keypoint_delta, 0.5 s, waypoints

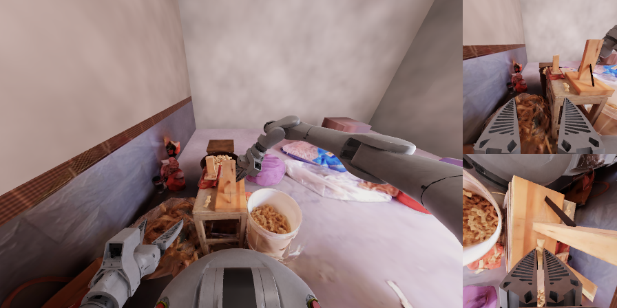R 11 489 551, -49 86 10, -87 -49 -8, 14. L -244 458 287, -1 39 92, 100 2 0, 119. Base. Camera 999, 0 51 86, 100 0 0

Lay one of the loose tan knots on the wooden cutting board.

R500501501513506501488492498 L500500500 B500500500
